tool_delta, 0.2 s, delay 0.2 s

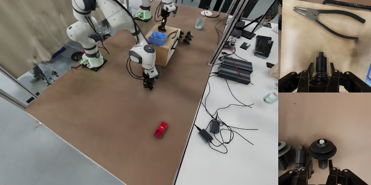R 47 818 653, 0 100 1, -28 1 -96, 42. L 210 622 1157, -1 100 1, -30 1 -96, 42. Camera 858, -2 82 57, 100 2 0

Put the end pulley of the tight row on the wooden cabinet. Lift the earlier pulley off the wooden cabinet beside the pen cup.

R507504516498501500501 L503497508500501499499
